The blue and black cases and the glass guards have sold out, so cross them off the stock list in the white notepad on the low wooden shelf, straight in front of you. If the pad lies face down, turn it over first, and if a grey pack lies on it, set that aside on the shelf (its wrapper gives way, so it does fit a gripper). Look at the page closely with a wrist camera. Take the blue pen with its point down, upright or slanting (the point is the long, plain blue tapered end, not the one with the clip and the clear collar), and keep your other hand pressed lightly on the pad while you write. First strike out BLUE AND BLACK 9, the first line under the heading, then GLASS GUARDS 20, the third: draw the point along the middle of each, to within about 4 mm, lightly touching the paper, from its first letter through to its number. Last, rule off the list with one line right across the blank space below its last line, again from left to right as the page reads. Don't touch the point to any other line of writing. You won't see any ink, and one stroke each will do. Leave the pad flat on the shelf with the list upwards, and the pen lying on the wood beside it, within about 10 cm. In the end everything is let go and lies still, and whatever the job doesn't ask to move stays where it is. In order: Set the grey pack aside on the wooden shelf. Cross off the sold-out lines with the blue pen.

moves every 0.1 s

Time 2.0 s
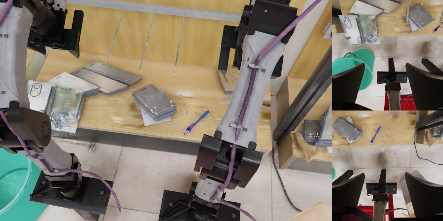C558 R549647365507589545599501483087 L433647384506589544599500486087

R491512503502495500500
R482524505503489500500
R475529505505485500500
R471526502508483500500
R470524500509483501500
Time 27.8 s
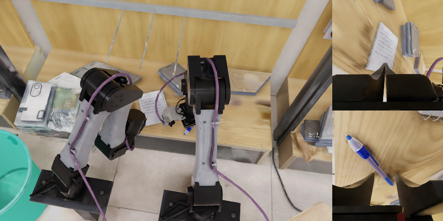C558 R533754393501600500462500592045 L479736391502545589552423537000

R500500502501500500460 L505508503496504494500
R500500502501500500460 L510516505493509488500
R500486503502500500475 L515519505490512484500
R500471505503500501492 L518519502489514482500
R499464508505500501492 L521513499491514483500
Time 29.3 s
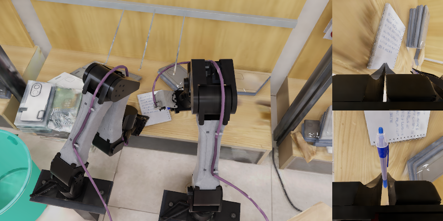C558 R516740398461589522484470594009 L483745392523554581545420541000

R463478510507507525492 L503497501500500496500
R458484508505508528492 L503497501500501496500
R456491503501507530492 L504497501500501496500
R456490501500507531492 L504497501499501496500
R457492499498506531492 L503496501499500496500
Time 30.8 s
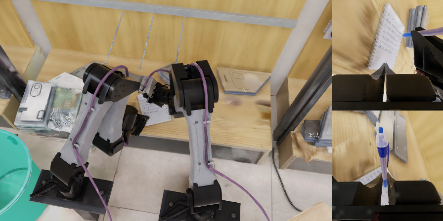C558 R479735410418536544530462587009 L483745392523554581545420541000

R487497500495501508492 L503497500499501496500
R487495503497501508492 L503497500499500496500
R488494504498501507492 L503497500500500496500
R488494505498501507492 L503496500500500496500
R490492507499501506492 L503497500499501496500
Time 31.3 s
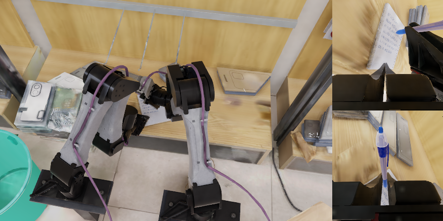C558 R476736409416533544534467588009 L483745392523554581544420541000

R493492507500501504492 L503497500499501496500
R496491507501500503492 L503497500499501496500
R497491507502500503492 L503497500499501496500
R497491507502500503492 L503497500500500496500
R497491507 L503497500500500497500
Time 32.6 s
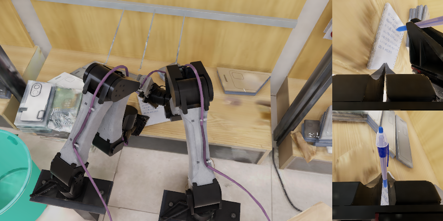C558 R475736410416531544535468588009 L483745392523554581544420541000

R498494504 L503496500500501496500
R498494503 L503496500500501496500
R498494503 L503496500500500496500
R499495502 L503497500499500497500
R499495502 L503497500499501497500
R499495502 L503497500499501496500
R499495502 L503496500500501496500
R499495502 L503496500500501496500
R499495502 L503497500499500496500
R499496502 L503497500499500497500
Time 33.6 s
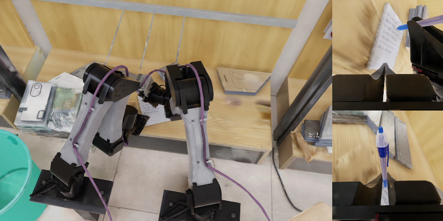C558 R474735411416530545535468588009 L483745392523554581544420541000

R499497501 L503497500499501497500
R500497501 L503497500499501496500
L503496500500501496500
L503496500500501496500
R497498502 L503497500499500497500
R494498503501499500492 L502498500499500497500
R494499503 L503497500499501497500
R492501501 L503497500499501496500
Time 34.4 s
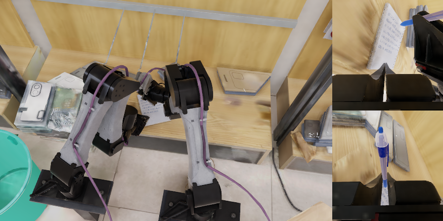C558 R473733412415528544535467588009 L483745392523554581544420541000

R491503500500498500492 L503498499499501497500
R492504500 L503498499499501497500
R492505500500498500492 L502498500499500497500
R491504499 L503498499499501497500
R492504499 L502498499499501497500
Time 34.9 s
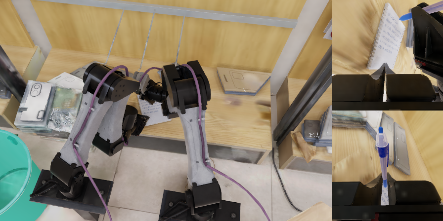C558 R470733413414528543533466588009 L483745392523554581544420541000

R491503499500498500492 L502499499499501497500
R491503501 L502499499499501497500
R492503500500498500492 L502499499499501497500
R491503500 L502500498499501497500
R491504500500498500492 L502500498499501497500
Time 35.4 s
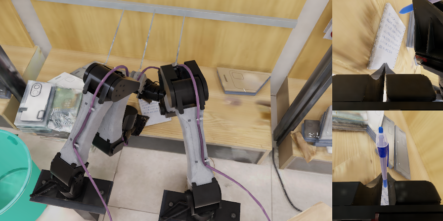C558 R468733414413527542532465588009 L483745392523554581544420541000

R491504499 L501500499499500497500
R491505498500498499492 L501499499
R490504499 L501498499
R492504499500498500492 L501498500
R492505500 L501498499
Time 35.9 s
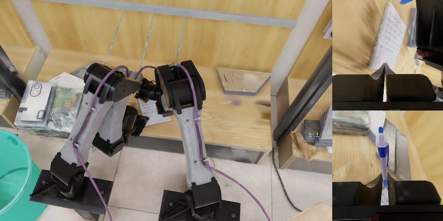C558 R464733415412526540530464588009 L483746392523555581544420541000

R492506499500498499492 L501499499
R492504499
R495501498500499500492
R499499498 L501499499499500498500
R501499498 L501499499
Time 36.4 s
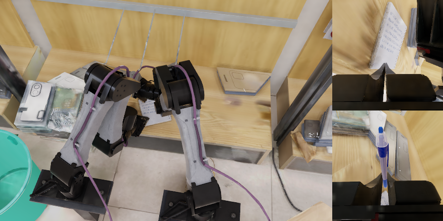C558 R463733415411525539529463588009 L483746391523555581544420541000

R503496498500500501492
R504493498
R505492498500500502492
R505491497 L500500499
R507489498
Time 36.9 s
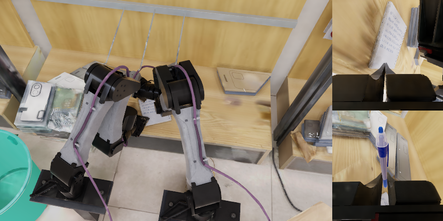C558 R462732415411524538528463589009 L483746391524555580543420542000

R508489498500501502492
R509489499 L499503497498500500500
R509490499 L498505496
R509492499 L497507495497500501500
R509492499 L496508495497500501500
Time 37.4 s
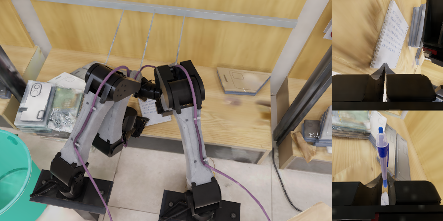C558 R463731415410522538528464589009 L483747391524556580543421543000

R510492500 L496508495497500501500
R510492500500502500492 L496509494497500502500
R510492500 L497509494497500502500
R509492500 L497508494497500502500
R509492500 L497509493497500502500
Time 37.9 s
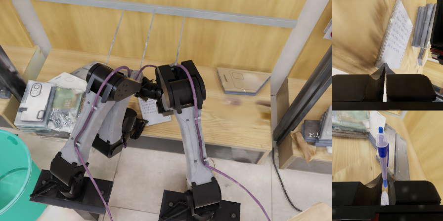C558 R463731415410522538529464589009 L482749390523558578544422544000

R510492500500503500492 L497510493497500502500
R510492500 L496510492497500502500
R510492500 L496511491496501503500
R500500500500500500492 L500500500500500500500
hold
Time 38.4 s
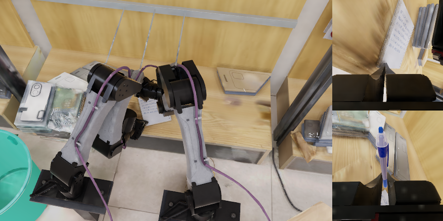C558 R464731415410522538529465589009 L482750389523558578543422545000

hold
R502499501
R509511494496502499492 L499503497499500501500
R516522487492503498492 L497506495498501502500
R520531482489504497492 L496507494498501503500
R519531482490504497492 L495510491496501504500
R515525486492503497492 L493513489495501505500
R510520489494502498492 L492516486495502506500
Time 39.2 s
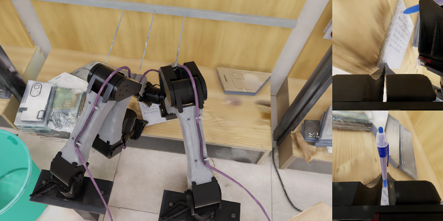C558 R467737412411526539530470590009 L482750389523558578543422545000

R509518490494502498492 L490518484494502507500
R510524487492502497492 L490519484494502508500
R511527485491503497492 L490518484494502508500
R512528484490503497492 L491517485494502507500
R512527484490504497492 L490517485494502507500
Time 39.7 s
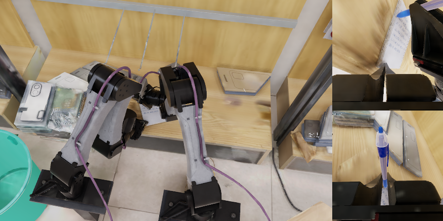C558 R467740411412528538530472591009 L482750389523558578543422545000

R512528484490504497492 L491517485494502507500
R513531483489504496492 L491517485494502507500
R513533481488504496492 L491517485494502507500
R514534481488505496492 L491517485494502507500
R514535480487505496492 L491517485494502507500
R514536480487505496492 L491517485494502507500
R515537479486505496492 L491517485494502507500
R515538478486505496492 L491517485494502507500
R515538478486505496492 L491517485494502507500
R515538478486505495492 L491517485494502507500
R515538478486505495492 L491517485494502507500
R515537479486505496492 L491517485494502507500
R514537479487505496492 L491517485494502507500
R514537479487505496492 L491517485494502507500
R515538478486505495492 L491517485494502507500
R515538478486505495492 L491517485494502507500
R510519487492504497492 L491517485494502507500
R506501496497502499492 L491517485494502507500
R502484503502501500492 L491517485494502507500
R499467510507501501492 L491517485494502507500
R499478511506501500492 L491517485494502507500
R499492511503501500492 L491517485494502507500
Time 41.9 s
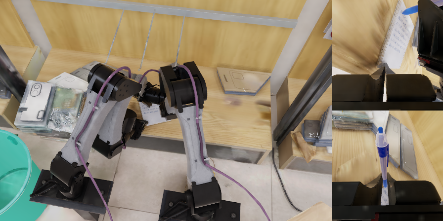C558 R467737412411526538530470591009 L482750389523558578543422545000

R507505504499502499492 L491517485494502507500
R515513497496504498492 L491517485494502507500
R515517493495503498492 L491517485494502507500
R514518492494503498492 L491517485494502507500
R511520490494502498492 L491517485494502507500
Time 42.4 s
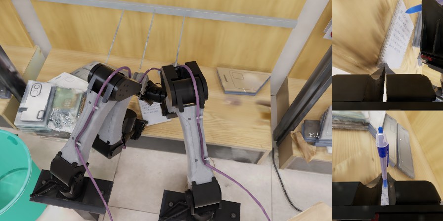C558 R468737414412525540532469590009 L482750389523558578543422545000

R509520488494502498492 L491517485494502507500
R510525485492502497492 L491517485494502507500
R511528484491503497492 L491517485494502507500
R511529484490503497492 L491517485494502507500
R511529484490504497492 L491517485494502507500
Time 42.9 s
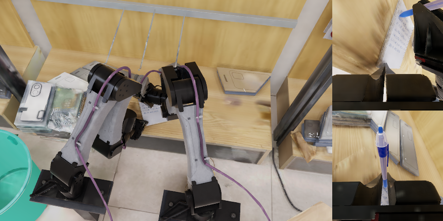C558 R469739412412527539531472591009 L482750389523558578543422545000

R512531482489504496492 L491517485494502507500
R513534481488504496492 L491517485494502507500
R513536480487504496492 L491517485494502507500
R513537479487505496492 L491517485494502507500
R514538479487505496492 L491517485494502507500
R514540478486505495492 L491517485494502507500
R514541477486505495492 L491517485494502507500
R514541476485505495492 L491517485494502507500
R514541476486505495492 L491517485494502507500
R514540477486505496492 L491517485494502507500
R514541476486505496492 L491517485494502507500
R514541476485505495492 L491517485494502507500
R514541476485505495492 L491517485494502507500
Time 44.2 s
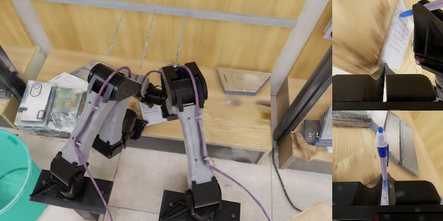C558 R469739412412527539531471590009 L482750389523558578543422545000

R514540477486505495492 L491517485494502507500
R514540477486505495492 L491517485494502507500
R514540477485505495492 L491517485494502507500
R515523488491506496492 L491517485494502507500
R516505499497506496492 L491517485494502507500
R522506500496508496492 L491517485494502507500
R527507501496509496492 L491517485494502507500
R532508502496510497492 L491517485494502507500
R534508503496511497492 L491517485494502507500
R534508504496511496492 L491517485494502507500
